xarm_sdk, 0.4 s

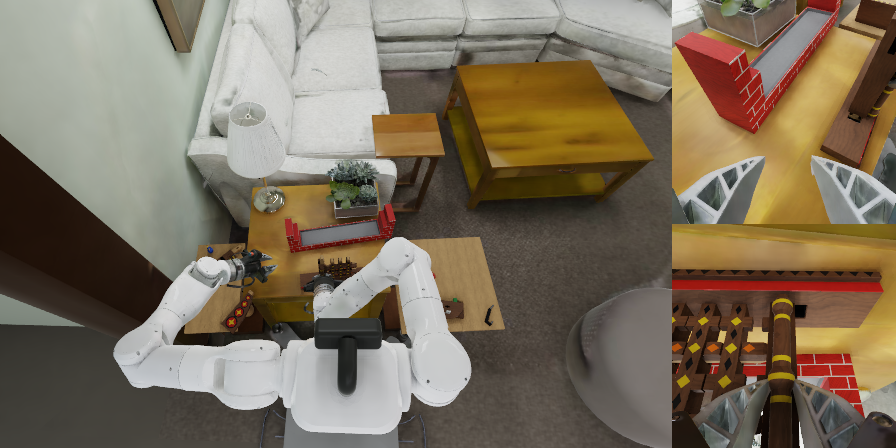R 407 73 117, 71 9 -70, -11 99 1, 24. L 439 265 152, 45 -58 -68, -79 -61 0, 34. Camera -98 8 1389, 50 1 -87, 0 -100 -1
right.set_servo_cartesian([407.3, 73.0, 117.1, 179.4, 45.7, -174.0])
right.set_gripper_position(187)
left.set_servo_cartesian([439.0, 265.0, 152.0, 179.7, -47.1, -51.8])
left.set_gripper_position(269)

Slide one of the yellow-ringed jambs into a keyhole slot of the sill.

right.set_servo_cartesian([410.9, 64.0, 117.1, 179.8, 45.9, -174.2])
right.set_gripper_position(129)
left.set_servo_cartesian([439.1, 265.0, 152.1, 179.7, -47.1, -51.8])
left.set_gripper_position(274)
